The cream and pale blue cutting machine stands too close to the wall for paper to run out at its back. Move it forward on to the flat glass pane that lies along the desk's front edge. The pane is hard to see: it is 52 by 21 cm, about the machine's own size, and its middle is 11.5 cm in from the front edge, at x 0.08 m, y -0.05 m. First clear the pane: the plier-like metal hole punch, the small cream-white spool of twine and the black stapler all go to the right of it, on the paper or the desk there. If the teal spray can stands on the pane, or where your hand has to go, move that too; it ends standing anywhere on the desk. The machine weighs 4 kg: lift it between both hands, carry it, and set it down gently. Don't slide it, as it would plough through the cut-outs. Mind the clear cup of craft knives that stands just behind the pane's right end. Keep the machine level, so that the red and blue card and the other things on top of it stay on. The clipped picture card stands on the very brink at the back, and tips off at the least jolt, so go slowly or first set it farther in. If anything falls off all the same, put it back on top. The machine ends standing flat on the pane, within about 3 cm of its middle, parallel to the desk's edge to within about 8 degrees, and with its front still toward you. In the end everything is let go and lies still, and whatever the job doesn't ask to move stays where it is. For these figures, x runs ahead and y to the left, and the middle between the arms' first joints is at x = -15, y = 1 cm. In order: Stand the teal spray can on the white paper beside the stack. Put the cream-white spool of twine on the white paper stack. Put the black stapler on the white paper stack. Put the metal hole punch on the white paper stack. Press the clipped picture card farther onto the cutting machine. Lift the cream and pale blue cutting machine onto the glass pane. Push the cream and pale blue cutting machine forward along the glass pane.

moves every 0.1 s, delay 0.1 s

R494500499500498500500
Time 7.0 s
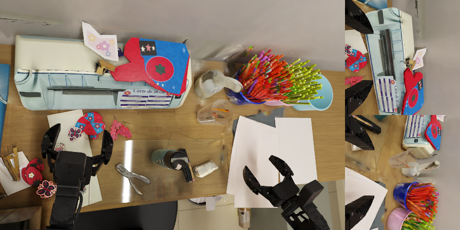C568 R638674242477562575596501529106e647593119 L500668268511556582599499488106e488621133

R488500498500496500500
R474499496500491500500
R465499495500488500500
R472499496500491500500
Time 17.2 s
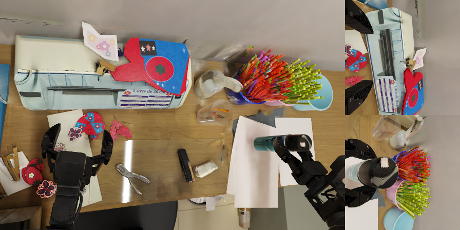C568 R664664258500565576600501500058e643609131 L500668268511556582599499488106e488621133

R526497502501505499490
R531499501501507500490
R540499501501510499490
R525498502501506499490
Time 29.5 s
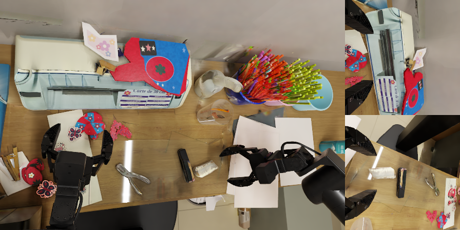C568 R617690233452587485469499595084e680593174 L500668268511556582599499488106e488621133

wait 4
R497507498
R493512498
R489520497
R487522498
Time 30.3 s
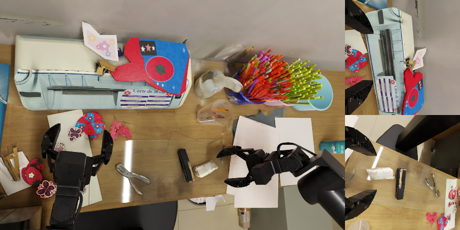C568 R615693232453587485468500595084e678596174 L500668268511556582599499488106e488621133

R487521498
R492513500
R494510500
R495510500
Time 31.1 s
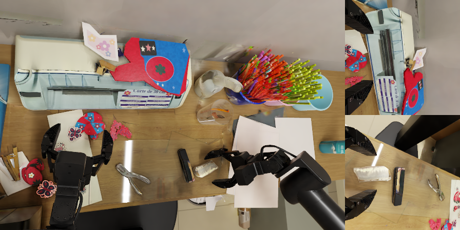C568 R609703230452587484468500595084e672604174 L500668268511556582599499488106e488621133

R497506501
R497506500
R498505500
R499503501500500500460
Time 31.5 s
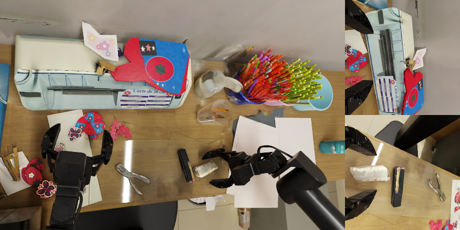C568 R607705230452587484469500595084e671606174 L500668268511556582599499488106e488621133

R500502501500500500460
R501501501500500500460
R501501500500500499460
R501501501500500499460
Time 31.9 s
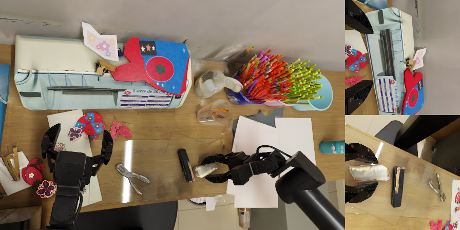C568 R607706230452586484468500595042e671606174 L500668268511556582599499488106e488621133

R500501500500500500464
R501501500500500500464
R501500500500500500464
hold
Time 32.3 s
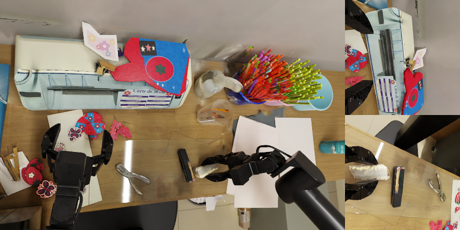C568 R607706230452587484468500595038e671606174 L500668268511556582599499488106e488621133

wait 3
R501495500
R501490500
R506479503
R511472505500501500490
R521473509501504500490
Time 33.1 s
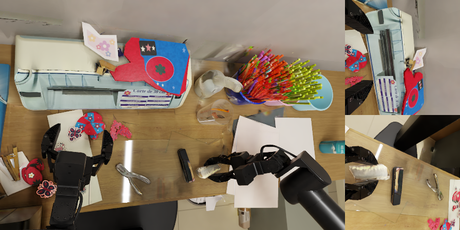C568 R609701230452586484469500595038e673603174 L500668268511556582599499488106e488621133

R526476509501507500490
R531485511500512499490
R532493511500515499490
R532499510500517500490
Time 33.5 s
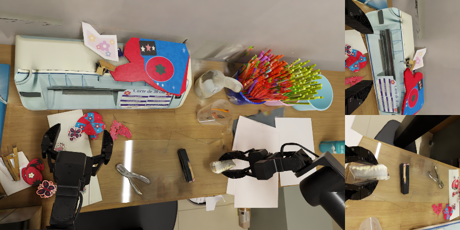C568 R619693235450586491482500598038e679594172 L500668268511556582599499488106e488621133

R533501509500519500490
R532501509500519499490
R532501509499519499490
R531501510500519500490
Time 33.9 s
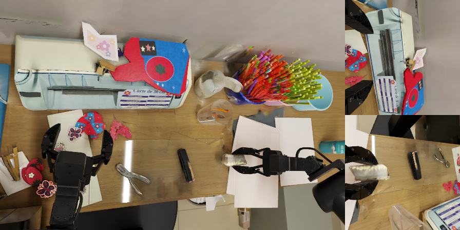C568 R632693240450587505509500600038e681590167 L500668268511556582599499488106e488621133

R531501511500520500490
R530501510500520500490
R530500511500520500490
R530501510500519500490
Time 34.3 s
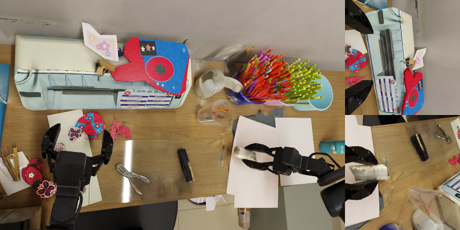C568 R644693245453587518537500593037e680590161 L500668268511556582599499488106e488621133

R531501511500519500490
R531500512500520500490
R531500512501520500490
R530500512501519500490
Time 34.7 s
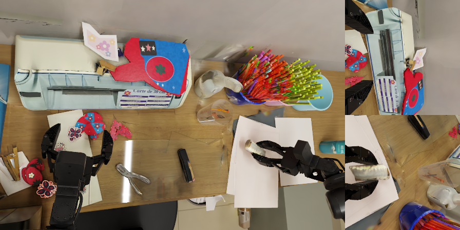C568 R657694249460587530561500579037e677593157 L500668268511556582599499488106e488621133

R530500511500520500490
R530499514501520500490
R530499514501519500490
R531502513501517500490
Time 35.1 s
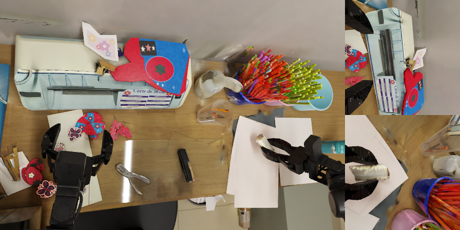C568 R669695254471587540581500559037e674596155 L500668268511556582599499488106e488621133

R530504514501515500490
R518503509501509500490
R513507508501504500490
R514511507500503501490
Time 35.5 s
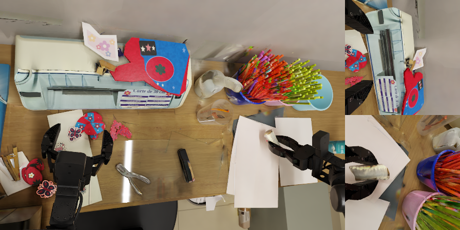C568 R679696258478587545589500545037e672600157 L500668268511556582599499488106e488621133

R514512506500503501490
R510507506
R506507505
R505507504
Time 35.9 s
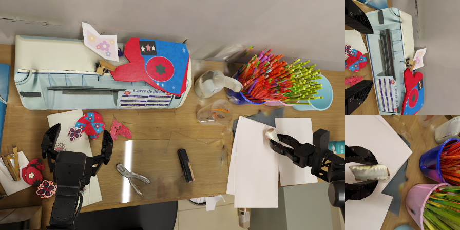C568 R684701259479587545591500542037e672602161 L500668268511556582599499488106e488621133

R504506504
R503505503
R502504503
R502504503
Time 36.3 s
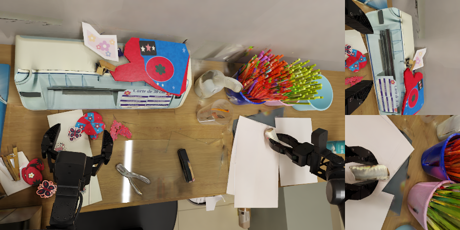C568 R686703260479587545591500541037e672604163 L500668268511556582599499488106e488621133

R501504503
R499505502
R498503502500500500522
R498501501500500500522
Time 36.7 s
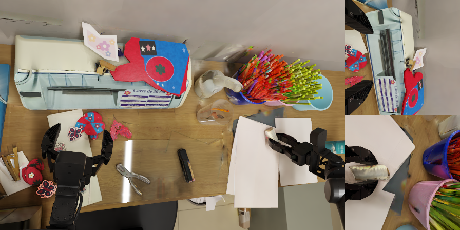C568 R687705261479587545591500542038e671604165 L500668268511556582599499488106e488621133

R498500501500500500520
R498500501501500500508
R498500501
R498499501
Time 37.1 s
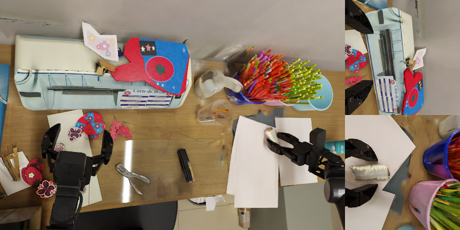C568 R687706260479587545591500541058e671605165 L500668268511556582599499488106e488621133

R499499502
hold
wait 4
R500495500
R500490500
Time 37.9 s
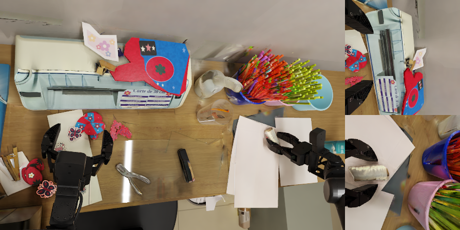C568 R687705261479586546591500541058e671604164 L500668268511556582599499488106e488621133

R497480499
R495472498
R484473495500500500500
R474478491500501500500
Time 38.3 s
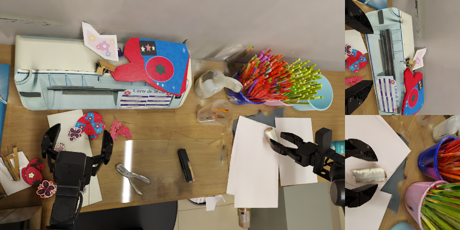C568 R685697260479586546591500541058e672602160 L500668268511556582599499488106e488621133

R477487492
R475494491
R470497490500501500500
R462498487499502501500
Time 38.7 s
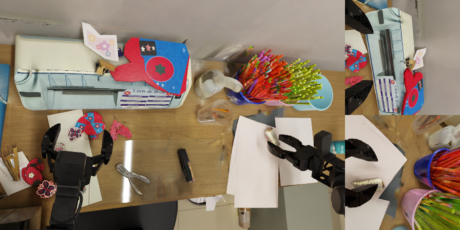C568 R675693257481586546592499540058e671600154 L500668268511556582599499488106e488621133

R476498491
R476498493500500500505
R471498490500501499505
R461499487
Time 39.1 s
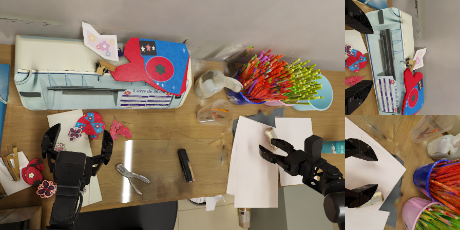C568 R665692253482587547593499537060e668602149 L500668268511556582599499488106e488621133

R473499491500501501500
R474499491
R469499489
R461499487499501501500
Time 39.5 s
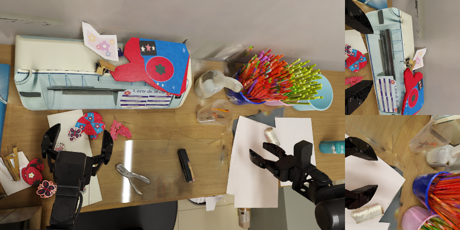C568 R653692249483587547593499536062e663603144 L500668268511556582599499488106e488621133

R474499491
R473499492
R470499489500501500500
R461499486
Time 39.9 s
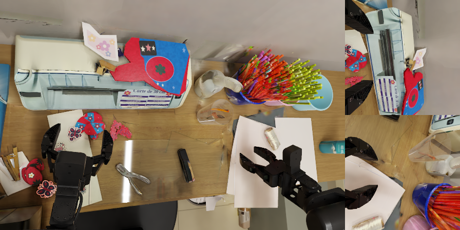C568 R642691246484587547594499534062e659605140 L500668268511556582599499488106e488621133

R473499490
R473499491500501501505
R470499489500502500505
R460499487
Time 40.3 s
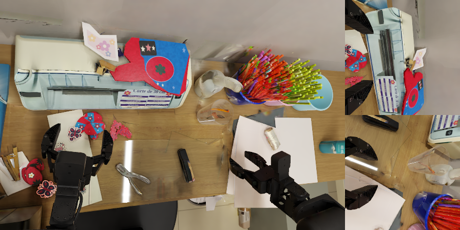C568 R631691242485586548595499532064e654607137 L500668268511556582599499488106e488621133

R474499491
R473499491499501501500
R470499489
R460498488500501502500
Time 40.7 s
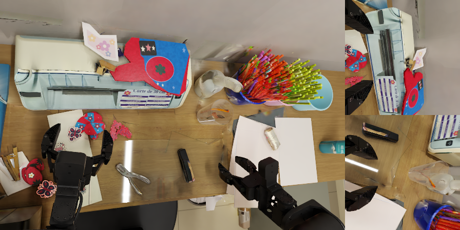C568 R620691237486587547595499531067e648609134 L500668268511556582599499488106e488621133

R474498492
R473499490
R469499489500501500500
R462499486
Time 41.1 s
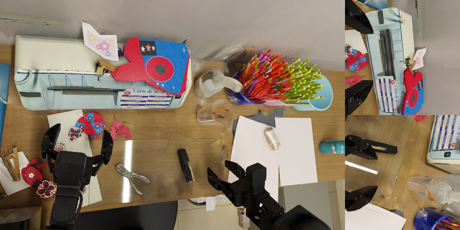C568 R609690234486586548596499529067e643610131 L500668268511556582599499488106e488621133

R472499490
R478499492499501501505
R481499493500501500505
R480498494e497501500
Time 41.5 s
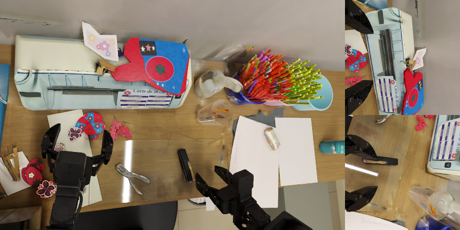C568 R599690230487587548596500528069e638611129 L500668268511556582599499488106e488621133

R484499494
R487499496500500500500
R490499497
R493499498
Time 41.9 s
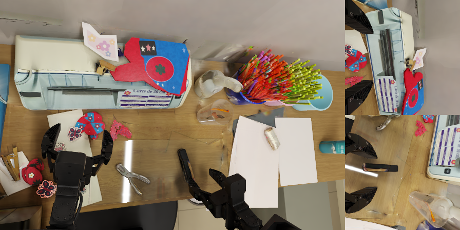C568 R593690228487586549596499527071e636611129 L500668268511556582599499488106e488621133

R495499498e506501503
R495499498e507501504
R494500498
R493500497
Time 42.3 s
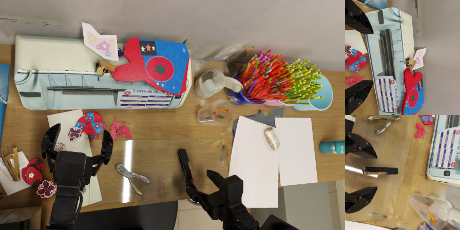C568 R591690227487586549596500527071e637611129 L500668268511556582599499488106e488621133

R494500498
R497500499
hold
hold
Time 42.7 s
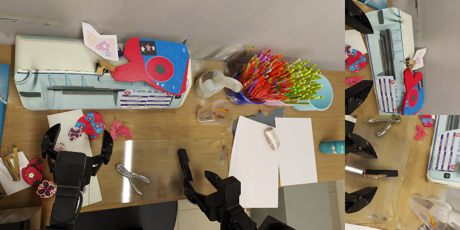C568 R590689227487586549596500527071e636612130 L500668268511556582599499488106e488621133

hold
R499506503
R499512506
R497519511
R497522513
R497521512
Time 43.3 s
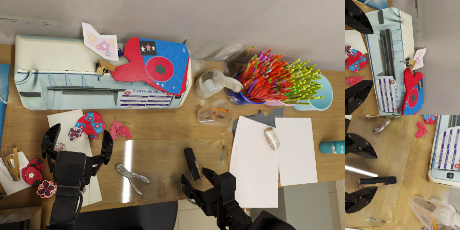C568 R589695230487587548596499527071e636614132 L500668268511556582599499488106e488621133

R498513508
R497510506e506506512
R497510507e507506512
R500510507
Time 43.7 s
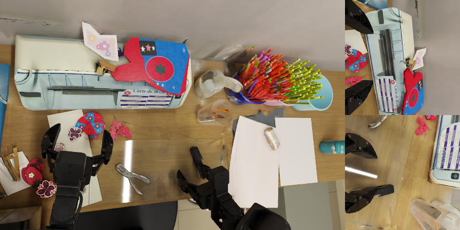C568 R588701233487586548596500527071e636617137 L500668268511556582599499488106e488621133

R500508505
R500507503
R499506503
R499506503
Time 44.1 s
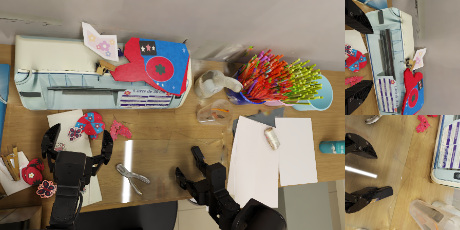C568 R588704235487587548596499527071e636619139 L500668268511556582599499488106e488621133

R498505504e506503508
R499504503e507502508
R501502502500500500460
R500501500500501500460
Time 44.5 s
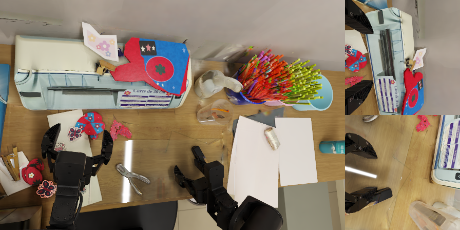C568 R587706236487587548596500527067e637620142 L500668268511556582599499488106e488621133

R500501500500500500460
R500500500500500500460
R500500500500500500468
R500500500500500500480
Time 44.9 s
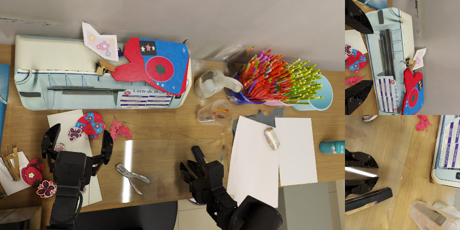C568 R587706236487587548596500526012e637620142 L500668268511556582599499488106e488621133

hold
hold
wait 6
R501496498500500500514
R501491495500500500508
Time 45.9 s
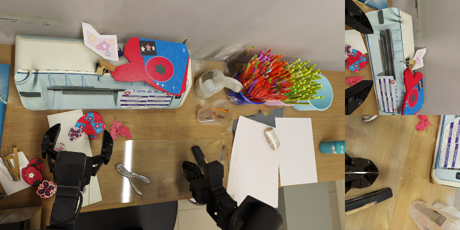C568 R587706236487586548596500526001e637619141 L500668268511556582599499488106e488621133

R503482490500500500522
R504475485500500500517
R511475487500497500530
R515478489500495500522
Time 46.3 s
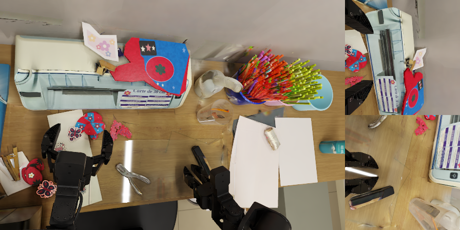C568 R589698232486586548596500527023e640616138 L500668268511556582599499488106e488621133

R525485497500491499528
R526492500500489500519
R525496503500492499512
R519497502500494499517
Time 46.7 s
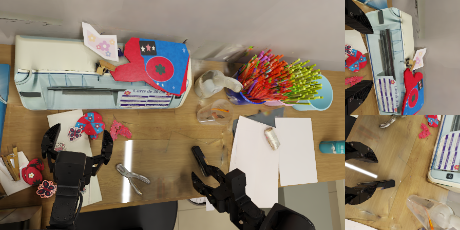C568 R597693231480587546592500539052e652610138 L500668268511556582599499488106e488621133

R516497502500494500514
R515498502500494500510
R512499502500495499500
R510500501500497499500
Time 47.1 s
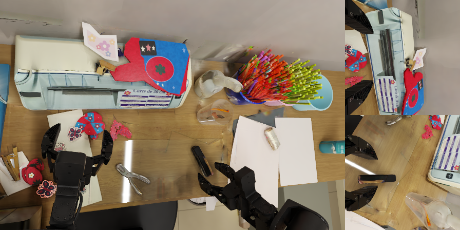C568 R603692232477587544589500546066e659606141 L500668268511556582599499488106e488621133

R507499500500498500500
R507500500500497500506
R507500500500497500506
R508500500500497500500
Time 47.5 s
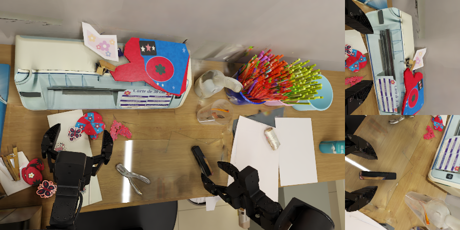C568 R605692232475586543587500550069e663603142 L500668268511556582599499488106e488621133

R507500500
R505500500
R502501500
hold
